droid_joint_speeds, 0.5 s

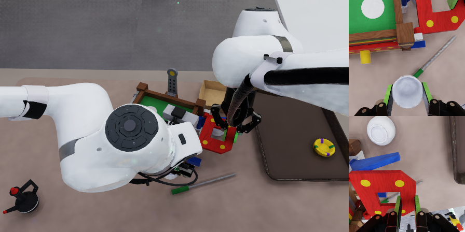R joints -21 3 44 -116 8 105 38, 445 -197 118, -30 6 -95, -30 -96 3, 26. L joints -82 -10 25 -135 26 141 -50, 334 -30 133, 32 -13 -94, -38 -93 0, 53. Camera 12 -52 743, 63 2 -78, 3 -100 0

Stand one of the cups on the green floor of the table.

[0.00, 0.00, 0.00, 0.00, 0.00, 0.00, 0.00, 1.00, 0.07, 0.01, 0.16, 0.27, -0.13, -0.19, 0.36, 0.84]
